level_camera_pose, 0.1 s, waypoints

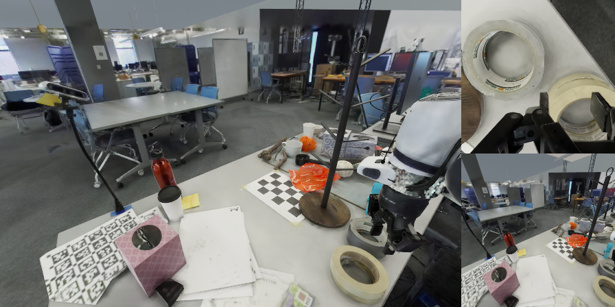R 346 415 307, 0 100 1, -8 1 -100, 47. Camera 517, -2 46 89, 100 5 0
R587604327500600501492501400047

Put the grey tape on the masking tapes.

R596604335500600500506500400047
